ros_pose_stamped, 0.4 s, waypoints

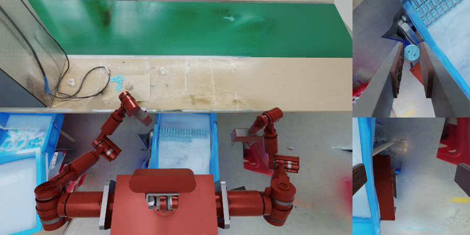R 315 -407 245, -3 -1 -100, 2 -100 1, 94. L 438 143 265, 4 -14 -99, -63 -77 8, 16. Camera -19 -23 1315, 42 -2 -91, -1 -100 2
right_pose: {position: {x: 0.3146, y: -0.4068, z: 0.2453}, orientation: {x: 1.000, y: 0.011, z: -0.013, w: 0.005}}
right_gripper: {position: 0.0940}
left_pose: {position: {x: 0.4379, y: 0.1427, z: 0.2654}, orientation: {x: 0.941, y: -0.332, z: 0.040, w: 0.059}}
left_gripper: {position: 0.0157}

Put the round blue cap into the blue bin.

right_pose: {position: {x: 0.3148, y: -0.4067, z: 0.2451}, orientation: {x: 1.000, y: 0.011, z: -0.013, w: 0.005}}
left_pose: {position: {x: 0.3688, y: 0.0297, z: 0.2012}, orientation: {x: 0.906, y: -0.406, z: 0.066, w: 0.100}}
left_gripper: {position: 0.0000}
